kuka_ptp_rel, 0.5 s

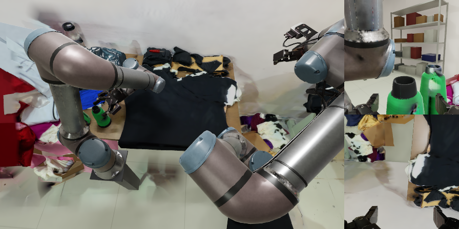R joints 45 -127 110 -94 -70 -42, 371 -405 428, 48 0 -88, -1 100 -1, 87. L joints 58 -70 119 -59 -75 5, 247 434 133, -68 71 -17, 73 69 -2, 87. Camera -197 22 961, 48 2 -88, 7 -100 2

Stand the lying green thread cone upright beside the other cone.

R: GRIP(87.5)
L: PTP_REL {A1 -0.86, A2 -11.04, A3 -7.41, A4 3.41, A5 -1.78, A6 2.91}
L: GRIP(87.6)
